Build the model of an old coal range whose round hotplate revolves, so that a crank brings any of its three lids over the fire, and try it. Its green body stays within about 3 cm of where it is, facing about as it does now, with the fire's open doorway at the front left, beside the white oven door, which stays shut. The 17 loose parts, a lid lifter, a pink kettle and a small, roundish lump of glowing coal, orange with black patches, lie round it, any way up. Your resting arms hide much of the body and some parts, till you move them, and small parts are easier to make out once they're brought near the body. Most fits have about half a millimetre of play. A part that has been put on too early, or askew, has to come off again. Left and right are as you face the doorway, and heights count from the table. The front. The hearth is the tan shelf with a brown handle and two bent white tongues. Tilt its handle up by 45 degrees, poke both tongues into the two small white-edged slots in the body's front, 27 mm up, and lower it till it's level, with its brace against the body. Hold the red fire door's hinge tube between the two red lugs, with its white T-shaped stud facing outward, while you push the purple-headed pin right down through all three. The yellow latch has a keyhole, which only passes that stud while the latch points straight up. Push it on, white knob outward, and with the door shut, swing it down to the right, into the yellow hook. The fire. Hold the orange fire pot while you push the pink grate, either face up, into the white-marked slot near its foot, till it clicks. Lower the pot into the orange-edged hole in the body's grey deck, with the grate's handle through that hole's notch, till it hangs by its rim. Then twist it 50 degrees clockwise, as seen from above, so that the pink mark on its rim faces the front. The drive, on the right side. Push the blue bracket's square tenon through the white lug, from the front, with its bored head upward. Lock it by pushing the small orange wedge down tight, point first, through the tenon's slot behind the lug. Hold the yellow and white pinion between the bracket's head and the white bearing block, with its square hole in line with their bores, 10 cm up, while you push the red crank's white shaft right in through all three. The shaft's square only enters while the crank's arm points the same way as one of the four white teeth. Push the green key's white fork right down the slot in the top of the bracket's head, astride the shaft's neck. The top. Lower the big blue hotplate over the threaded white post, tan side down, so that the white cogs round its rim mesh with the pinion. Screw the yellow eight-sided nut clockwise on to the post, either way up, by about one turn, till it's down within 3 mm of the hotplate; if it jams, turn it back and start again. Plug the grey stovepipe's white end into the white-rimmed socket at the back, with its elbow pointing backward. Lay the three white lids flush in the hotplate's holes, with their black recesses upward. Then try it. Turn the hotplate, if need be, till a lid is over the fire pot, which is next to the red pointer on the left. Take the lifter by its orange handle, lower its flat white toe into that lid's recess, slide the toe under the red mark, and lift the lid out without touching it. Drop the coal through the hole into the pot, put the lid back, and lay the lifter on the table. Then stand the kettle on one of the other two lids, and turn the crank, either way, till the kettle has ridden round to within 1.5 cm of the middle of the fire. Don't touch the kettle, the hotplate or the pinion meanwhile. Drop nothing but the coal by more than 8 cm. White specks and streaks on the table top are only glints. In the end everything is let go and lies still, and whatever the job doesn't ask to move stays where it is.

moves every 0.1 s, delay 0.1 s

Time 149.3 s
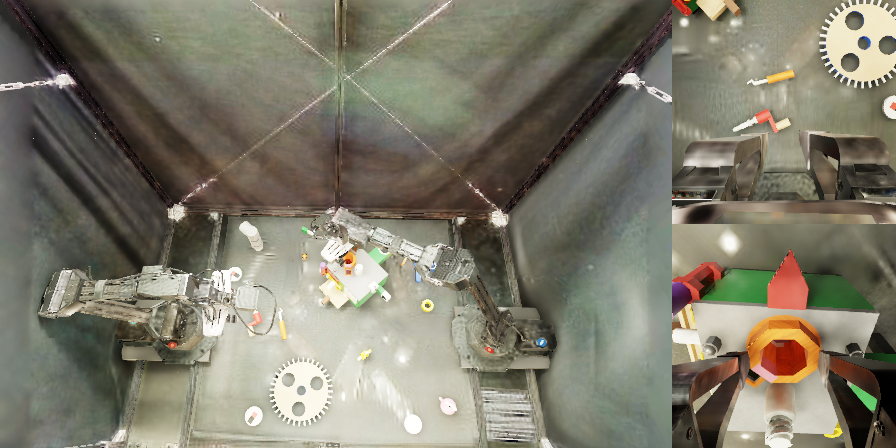C563 R509783362513598488427501431050 L436745310529596499503500600025

R501499499499529500490
R500498499499531500490
R500498499499532501490
R501499500499532501490
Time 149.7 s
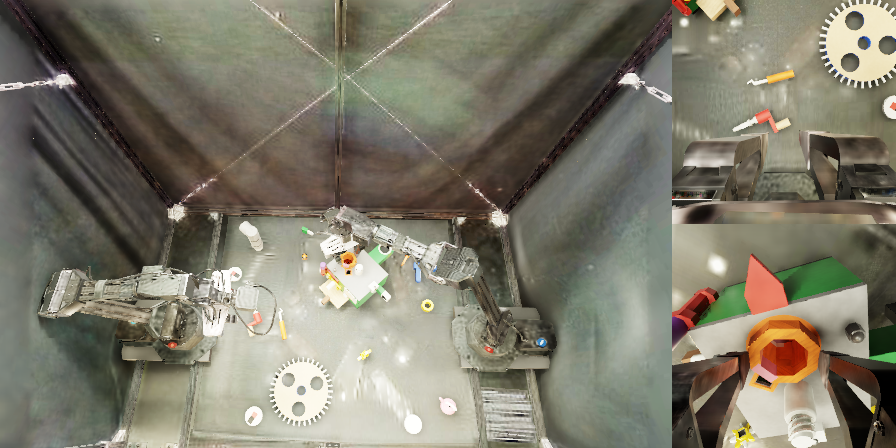C563 R509783362508598484408501461050 L436745310529596499503500600025

R501498500499532501490
R500500500499528500490
R500502501499524500490
R500502501500514500490
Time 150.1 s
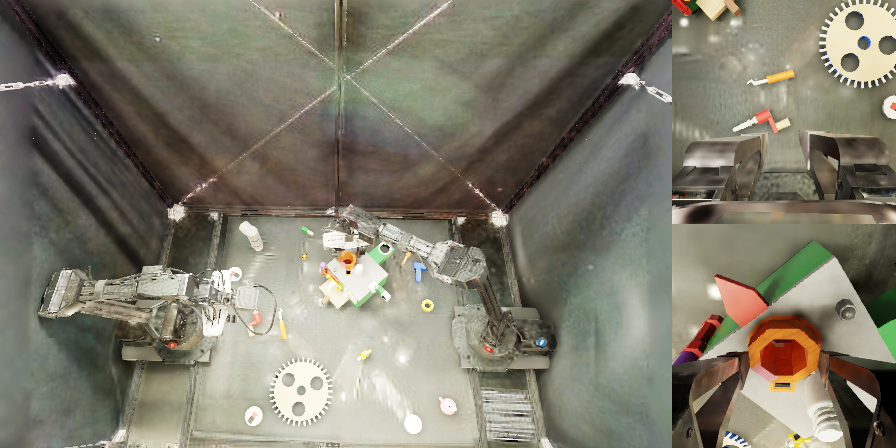C563 R509783362501598482400501497050 L436745310529596499503500600025

R500502501500507500490
hold
hold
hold
